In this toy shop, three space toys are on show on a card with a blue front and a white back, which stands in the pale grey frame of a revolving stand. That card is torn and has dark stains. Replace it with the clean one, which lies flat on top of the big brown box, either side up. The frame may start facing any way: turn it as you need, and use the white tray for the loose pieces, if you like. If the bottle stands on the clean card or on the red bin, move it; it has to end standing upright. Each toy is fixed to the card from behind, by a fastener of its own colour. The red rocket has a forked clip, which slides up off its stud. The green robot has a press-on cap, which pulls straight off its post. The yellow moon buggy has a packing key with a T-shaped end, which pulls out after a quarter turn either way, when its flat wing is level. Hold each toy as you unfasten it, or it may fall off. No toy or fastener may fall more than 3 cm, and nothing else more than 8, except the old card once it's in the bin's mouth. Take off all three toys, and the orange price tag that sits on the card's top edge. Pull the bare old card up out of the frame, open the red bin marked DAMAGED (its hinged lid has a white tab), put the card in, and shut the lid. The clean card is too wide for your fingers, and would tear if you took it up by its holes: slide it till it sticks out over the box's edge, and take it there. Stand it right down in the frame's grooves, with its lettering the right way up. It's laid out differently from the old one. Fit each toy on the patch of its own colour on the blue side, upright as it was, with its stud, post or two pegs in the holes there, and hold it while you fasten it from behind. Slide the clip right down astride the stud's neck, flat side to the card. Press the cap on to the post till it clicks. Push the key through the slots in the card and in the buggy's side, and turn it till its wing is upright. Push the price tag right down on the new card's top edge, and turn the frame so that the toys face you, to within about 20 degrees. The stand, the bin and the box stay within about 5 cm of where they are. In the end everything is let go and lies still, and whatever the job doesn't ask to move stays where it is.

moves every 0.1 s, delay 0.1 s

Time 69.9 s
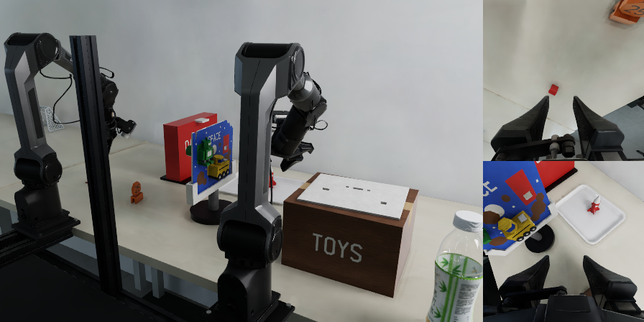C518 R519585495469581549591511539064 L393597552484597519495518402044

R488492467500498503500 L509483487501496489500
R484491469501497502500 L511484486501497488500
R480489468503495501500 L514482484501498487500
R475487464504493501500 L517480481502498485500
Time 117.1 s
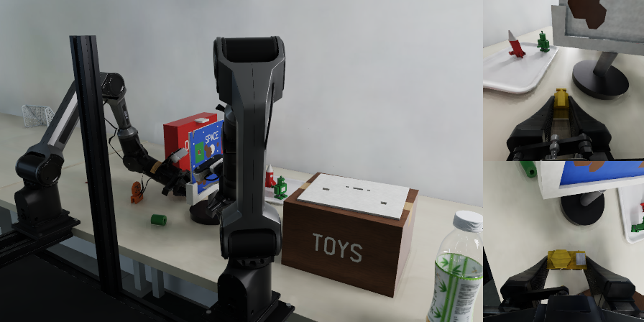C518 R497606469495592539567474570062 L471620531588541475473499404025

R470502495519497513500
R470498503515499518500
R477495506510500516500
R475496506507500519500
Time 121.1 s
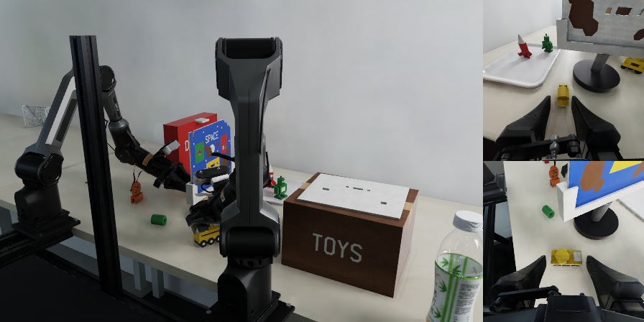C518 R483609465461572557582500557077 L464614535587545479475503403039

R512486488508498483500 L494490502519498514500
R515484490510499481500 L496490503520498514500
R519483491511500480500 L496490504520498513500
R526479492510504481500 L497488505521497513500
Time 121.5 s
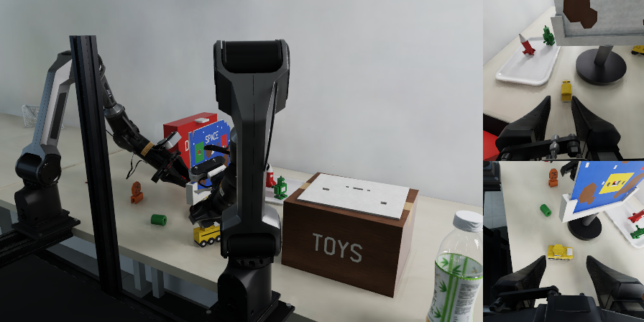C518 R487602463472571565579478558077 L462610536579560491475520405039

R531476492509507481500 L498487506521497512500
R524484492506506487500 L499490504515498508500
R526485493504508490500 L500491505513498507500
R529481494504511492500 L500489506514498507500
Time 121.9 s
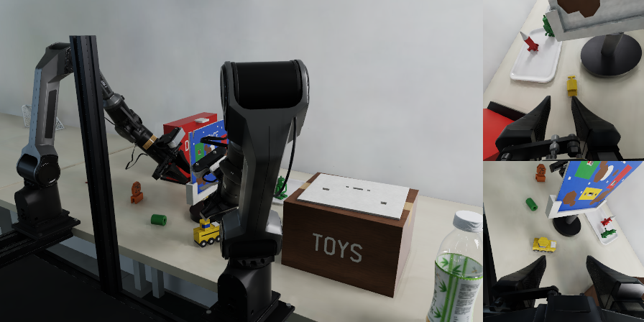C518 R495594462489567574576458550077 L462608538571570506473535410039

R531480494503512492500 L500488506514498507500
R534479494501514494500 L501486508515497507500
R536478495499515496500 L502485509516497507500
R534481495499514497500 L502485509515497506500
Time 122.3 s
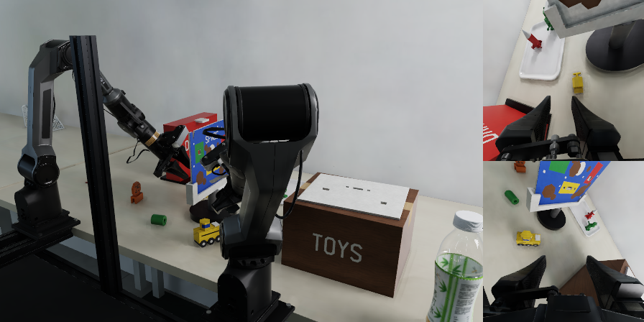C518 R506588460505564577578450538077 L462605540565574518470546416039

R534482493497515498500 L503482512516496506500
R536482492496517499500 L505479515518495506500
R530485493496514500500 L506479514516495504500
R530486493495515502500 L507475518518494504500
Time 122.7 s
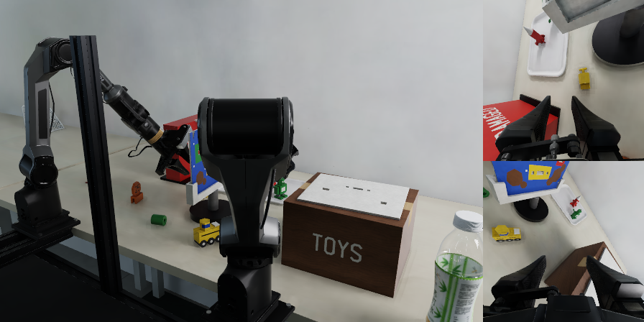C518 R517582458520566572582448525077 L463602543558575531468556424039

R533487492494516503500 L508472521519492504500
R526489493495513503500 L508475518516493503500
R528491492494514504500 L508472521516492504500
R532493490492516505500 L508469524518491504500
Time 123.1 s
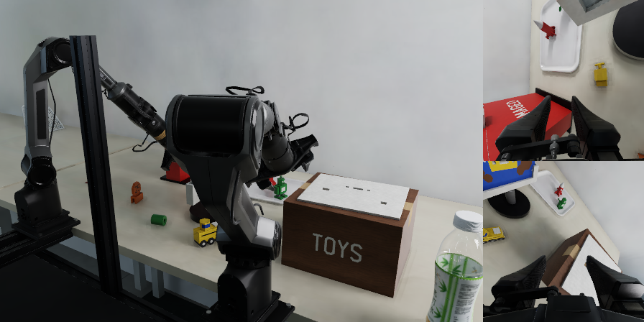C518 R528576456530569566586451512077 L465597548551571548468567433039

R525495492493512505500 L506474520514492503500
R526495491493512506500 L506475522514490503500
R530496490493514507500 L507475525516489504500
R524497492494511506500 L506480521513491503500
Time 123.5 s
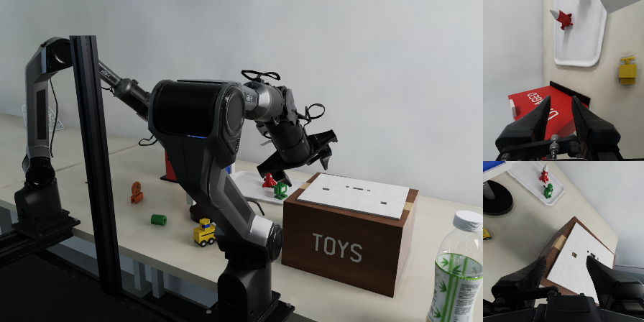C518 R538574453537575555589455501077 L467589555543565563470576442039

R526497490494512508500 L505478523513489502500
R530498488494513509500 L505475526514487502500
R524499490495510508500 L505477522512488501500
R526499489496510509500 L503476523513487501500
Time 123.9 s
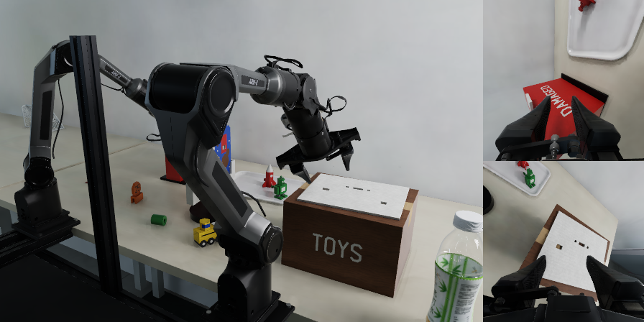C518 R548572450539581544592462489077 L468584562533557576473582450039

R530501487495512511500 L502476525513486501500
R526500489497510510500 L502479522512487500500
R527501487498510511500 L501479521512487500500
R530503485498510512500 L500480519512486501500
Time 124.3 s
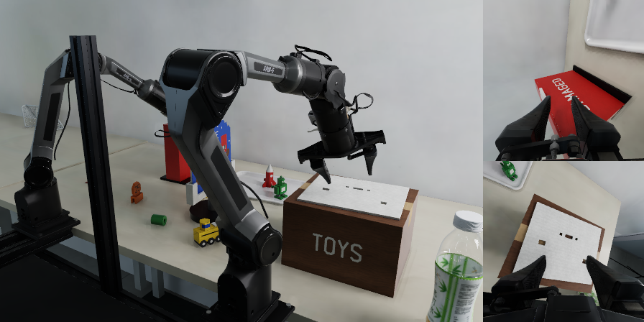C518 R558572445536587535593471478077 L469579570521547586477587457039

R529503486498510511500 L500481517511487501500
R529504485499509511500 L500485510508491500500
R530506483500509512500 L500490504505496500500
R529506483501508512500 L500492501503498499500
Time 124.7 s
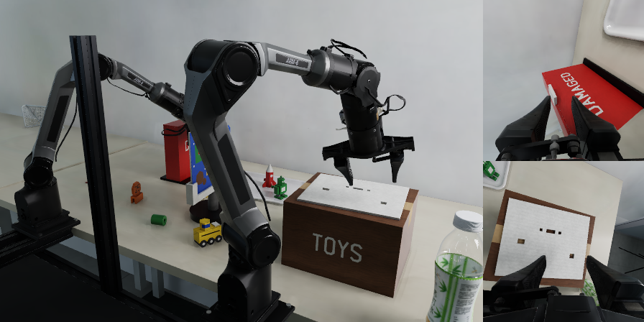C518 R569573440530591529592481466077 L469576575510540591479590463039

R519505489501505509500 L501492500
R514505491502503508500 L501492500
R512506492502502508500 L501492500
R512506492503502508500 L501493500
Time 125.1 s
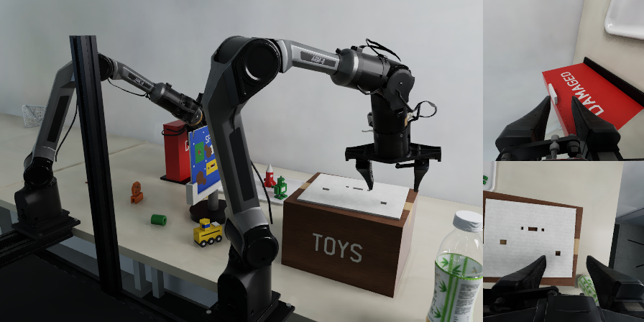C518 R577574435524593528591489459077 L469576575509539592480591463039

R510505494502502507500 L501495501
R507504496502502506500 L501497500
R506503497502501505500
R505503497502501504500
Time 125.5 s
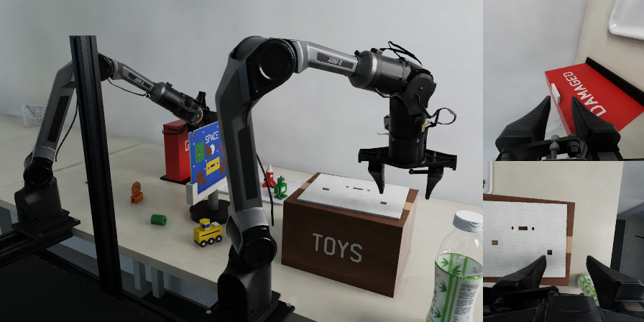C518 R581576432519594528589495455077 L469574575509538592481591465039

R505503497502500504500
R504503498502500504500
R503503499502500504500
R501502500502500503500
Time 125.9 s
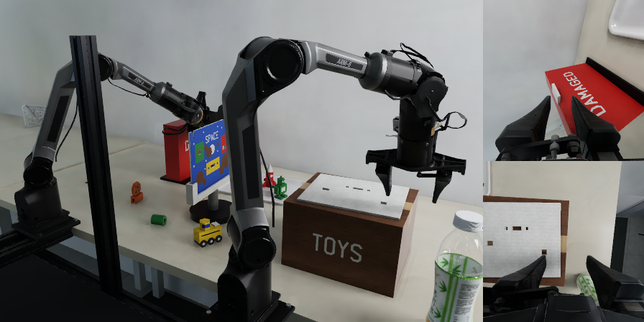C518 R583576430517594529589498454077 L469574575509538592481592465039

hold
R498500503
R498500503
R498501503
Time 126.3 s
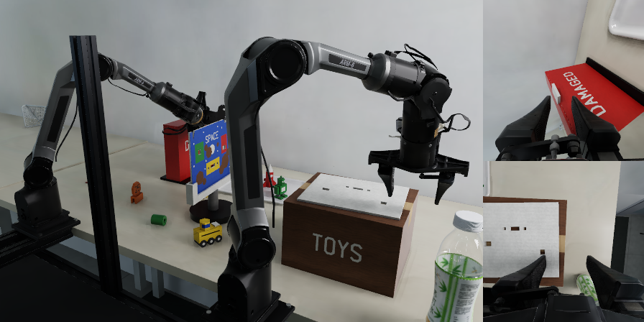C518 R584576430517594529588499453077 L469574575509538592481592465039

R499501502
hold
hold
hold
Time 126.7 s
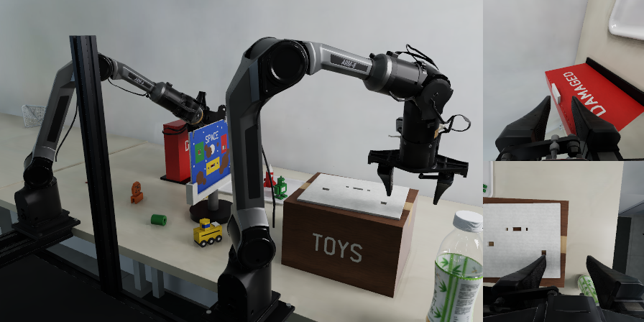C518 R584577431515594530589501454077 L469574575509538592481592465039

hold
R500500500500500500460 L497500509
R500500500500500500460 L494499518
R500500500500500500460 L497503526
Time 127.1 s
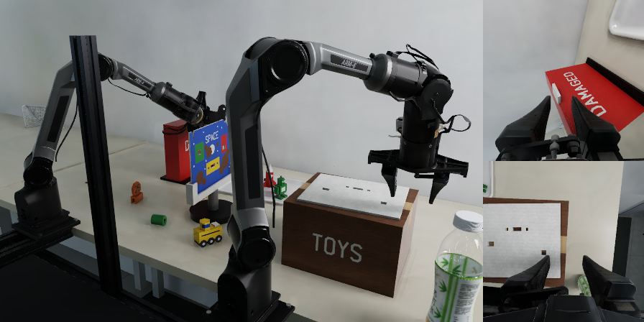C518 R584577431515594531589501454053 L469574576509537592481592465039

R500500500500500500464 L499509531
R500500500500500500477 L501505522496499495500
R500500500500500500494 L502497511492497489500
R501510500 L501490504489496484500
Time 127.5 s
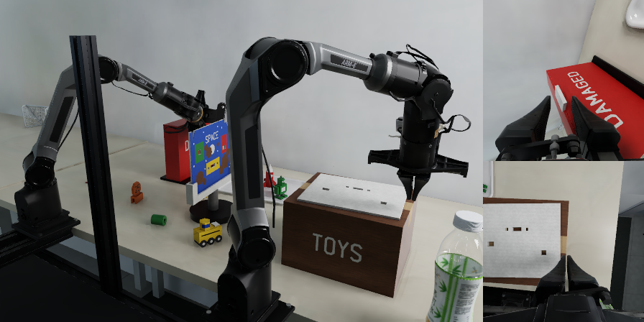C518 R584577431515594531589501454004 L468574584508538592485592464039

R502520499 L499487501488495481500
R500524499 L496484502488494479500
R501524499 L495482503488494479500
R502517500 L495482504489494478500
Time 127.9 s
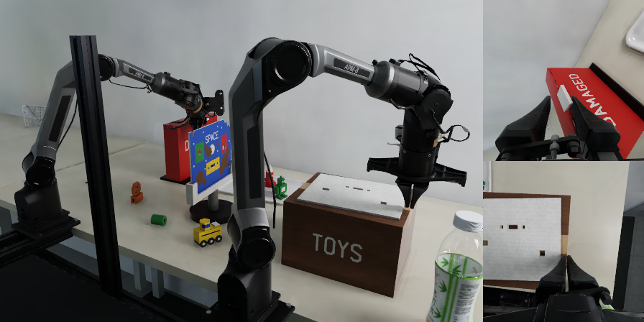C518 R583582430513594531589502455004 L468572584509547588507588452039

R502512500 L494480504489494478500
R493507504 L493480505490493478500
R484505509 L491480506490493478500
R477505512 L490482507491493478500
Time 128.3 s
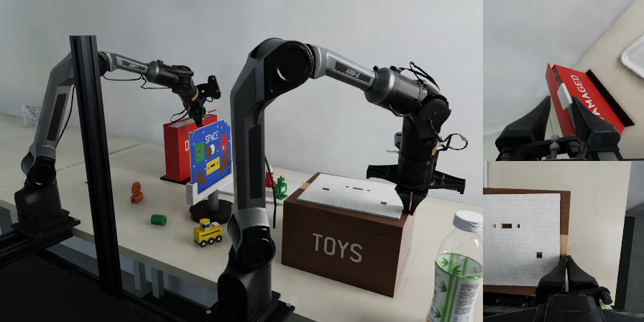C518 R583584431515594531589501454004 L466567585512556582531577443039

R471505516 L490482508491493478500
R470505516 L489483509491493478500
R470505514 L489483509491493478500
R472505513 L489484509491493478500
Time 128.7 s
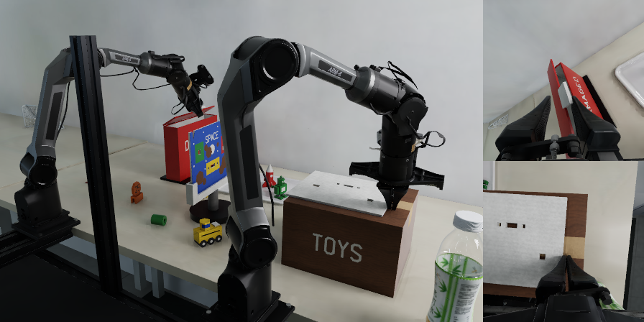C518 R576584436515594532589501454004 L463564586517562577552560440039

R471505513 L489484509492493478500
R482499506 L489485509492492478500
R493493499500500500500 L489485509492492478500
R509483491502500499500 L490486509493493479500
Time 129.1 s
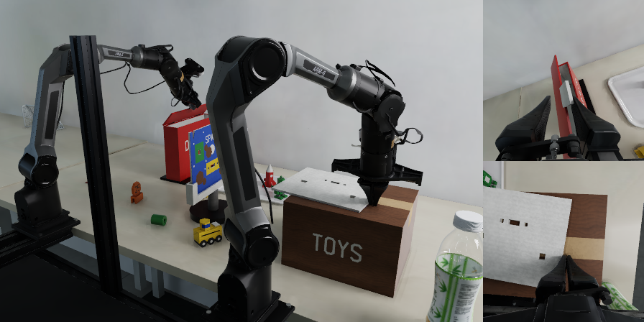C518 R569584440515594531589501454004 L459562588523566571570540441039

R520475485503500497500 L491487509494494480500
R523474486503500497500 L493488508496495484500
R523475486503500498500 L494488508496495484500
R524476485503499498500 L493489508496495484500
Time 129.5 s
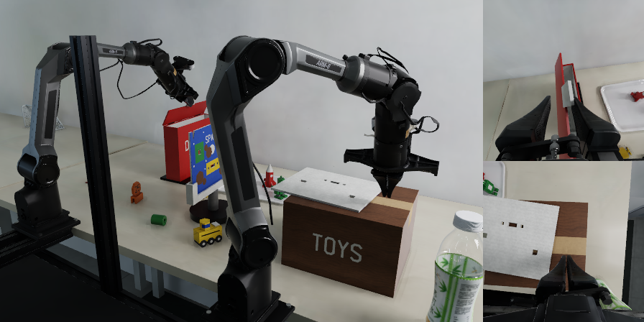C518 R574577436517593534589501454004 L456561590528568567580521445039

R522478486503499498500 L493488508497495485500
R513487492 L492488509496494483500
R505495497 L490489509494493481500
L489491510493492479500
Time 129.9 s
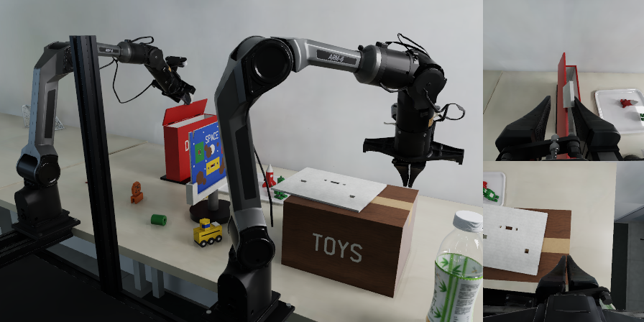C518 R582570432519591537589500454004 L454560592534569564587503451039

L488492510493491478500
L488494510493490478500
L487495510493490479500
L488497510493491480500
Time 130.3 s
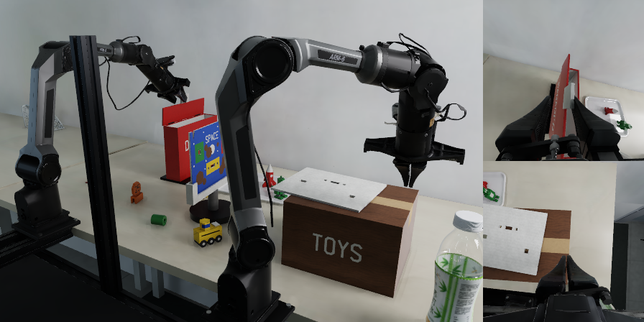C518 R582570432519591537589500454004 L450560594542568560590478462039

L489497509494492483500
L490497508496493485500
L491498508496494487500
L491499508497494488500
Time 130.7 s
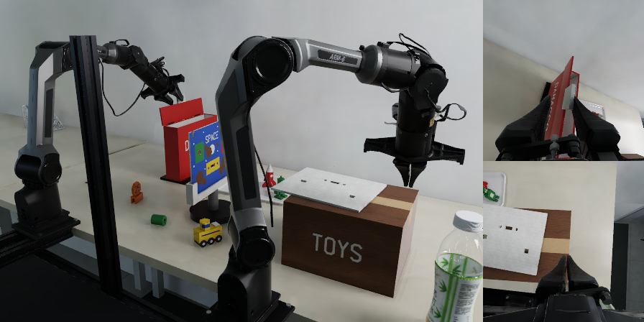C518 R582570432519591537589500454004 L448560596549566557587459473039

L490500508497494488500
L491501507497494490500
L493500506499496494500
L495499506501497497500
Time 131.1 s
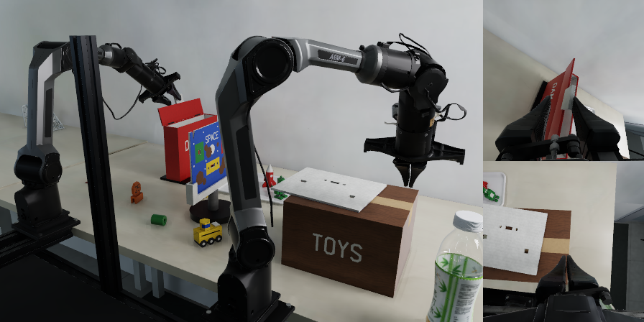C518 R582570432519591537589500454004 L446560597554564555583448480039

L496500505502498499500
L496500505
L496500505
L496500504
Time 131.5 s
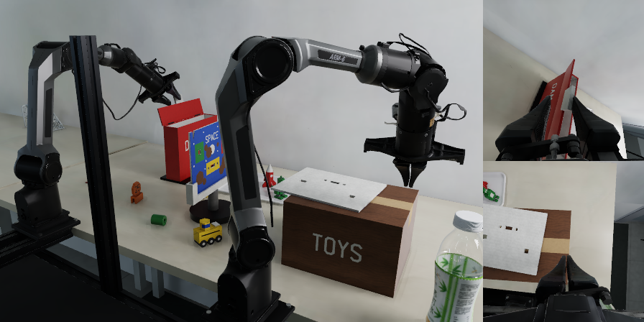C518 R582570432519591537589500454004 L446560597554563556582446481039

L497500503
hold
hold
hold
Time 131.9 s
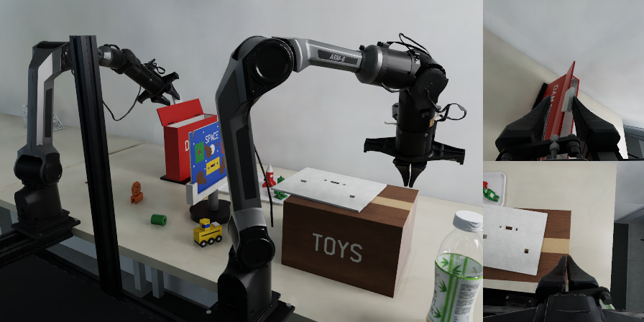C518 R582570432519591537589500454004 L445560598553562557582446481039

hold
L490487489
L480475479
L485470468499501502500
L495471462498501504500
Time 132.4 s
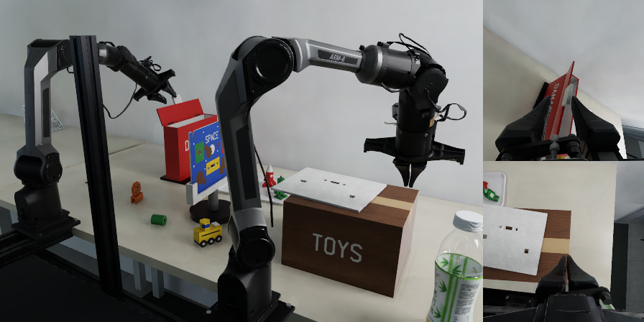C518 R582570432519591537589500454004 L441556595553561558582446482039

L503479462497501506500
L509486460497502506500
L511488458498503505500
L512487456499504504500
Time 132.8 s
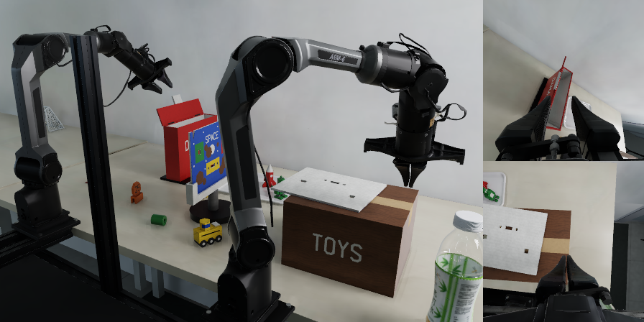C518 R582570432519591537589500454004 L441548584551564558585450480039

L508490469499503503500
L509491469499503503500
L510491465500504503500
L513490458500505503500
